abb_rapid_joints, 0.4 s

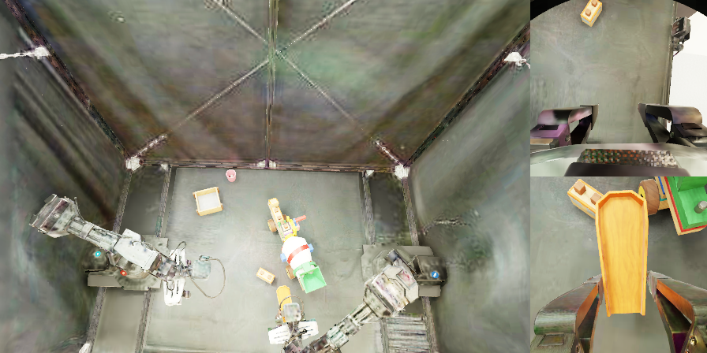R joints 39 27 -4 -36 89 125, -162 -77 102, 64 13 -76, 22 -98 2, 39. L joints -23 -31 31 -1 71 -28, -101 232 230, -12 -28 -95, -99 -8 15, 51. Camera -219 11 1244, 44 0 -90, 3 -100 2
T_ROB_R: MoveAbsJ [39.2,26.9,-4.2,-35.6,88.6,124.9], vmax, fine, tool0;
T_ROB_R: g_MoveTo 38.7;
T_ROB_L: MoveAbsJ [-22.6,-31.4,31.3,-0.9,71.5,-28.3], vmax, fine, tool0;
T_ROB_L: g_MoveTo 51.2;

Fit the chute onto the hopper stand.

T_ROB_R: MoveAbsJ [42.0,24.2,0.1,-35.5,90.9,130.8], vmax, fine, tool0;
T_ROB_R: g_MoveTo 0.0;
T_ROB_L: g_MoveTo 52.2;
